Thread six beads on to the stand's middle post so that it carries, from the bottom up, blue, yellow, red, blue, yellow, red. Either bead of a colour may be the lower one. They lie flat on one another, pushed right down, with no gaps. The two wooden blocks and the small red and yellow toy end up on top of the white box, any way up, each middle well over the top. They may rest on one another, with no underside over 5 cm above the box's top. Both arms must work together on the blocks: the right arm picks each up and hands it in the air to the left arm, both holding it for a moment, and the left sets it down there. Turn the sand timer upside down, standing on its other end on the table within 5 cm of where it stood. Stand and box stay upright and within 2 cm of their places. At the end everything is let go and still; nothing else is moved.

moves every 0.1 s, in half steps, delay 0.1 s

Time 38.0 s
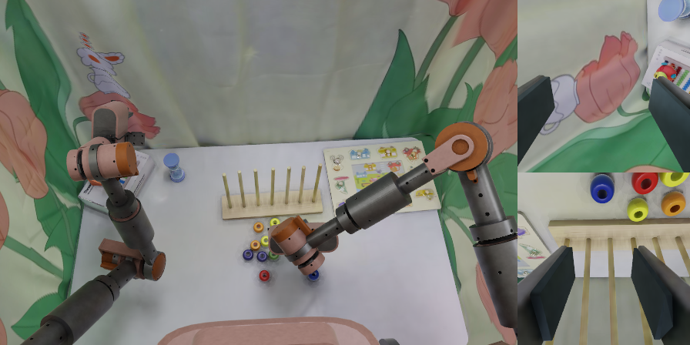C562 R517765351497582556400500495036e573646335 L422711389497570571487570430059e436738318

L459528512506478502500e499534474
L445536514508474504500e498544466
L433544511510468506500e496552456
L424548507514466509500e496560448
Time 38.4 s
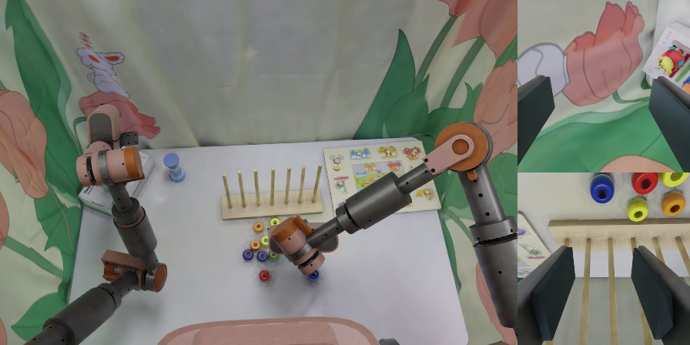C562 R517765351497582556400500495036e573646335 L413717392483566573498574433059e436745312

L418548498515466513500e497562438
L412546490515464517500e495564430
L413540482517466521500e495562424
L417532474519470527500e496562414
